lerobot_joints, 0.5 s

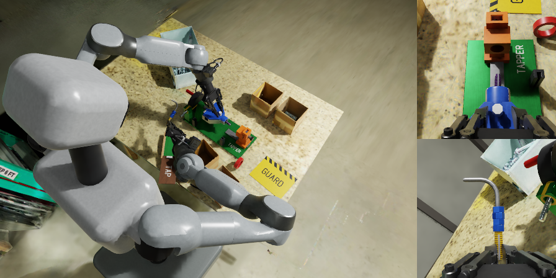R joints 2 49 -73 119 108 18 19, 393 172 131, 45 84 -31, 49 -52 -70, 10. L joints 136 67 -80 -67 -66 12 51, 580 34 117, -1 -50 -87, -100 1 0, 33. Camera -47 -406 1143, 41 33 -85, 63 -77 0
{"right_j1.pos": 1.6, "right_j2.pos": 49.2, "right_j3.pos": -73.1, "right_j4.pos": 119.5, "right_j5.pos": 107.9, "right_j6.pos": 17.5, "right_j7.pos": 18.6, "right_grip.pos": 11, "left_j1.pos": 136.2, "left_j2.pos": 67.1, "left_j3.pos": -79.9, "left_j4.pos": -66.9, "left_j5.pos": -65.9, "left_j6.pos": 12.5, "left_j7.pos": 51.4, "left_grip.pos": 37}

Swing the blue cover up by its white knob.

{"right_j1.pos": 3.1, "right_j2.pos": 47.5, "right_j3.pos": -72.9, "right_j4.pos": 119.3, "right_j5.pos": 108.6, "right_j6.pos": 14.4, "right_j7.pos": 17.1, "right_grip.pos": 0, "left_j1.pos": 136.2, "left_j2.pos": 67.5, "left_j3.pos": -80.0, "left_j4.pos": -66.4, "left_j5.pos": -65.9, "left_j6.pos": 12.7, "left_j7.pos": 51.7, "left_grip.pos": 9}
